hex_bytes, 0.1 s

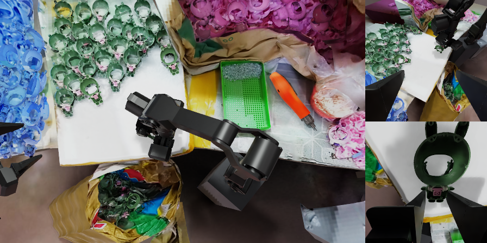R -45 854 189, 3 100 -1, 25 1 97, 30. L -355 615 119, 63 63 45, 59 -1 -81, 86. Camera 905, 0 96 26, 100 0 0

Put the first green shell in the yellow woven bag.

7FD8017BE800800800FFF800800800800800800000
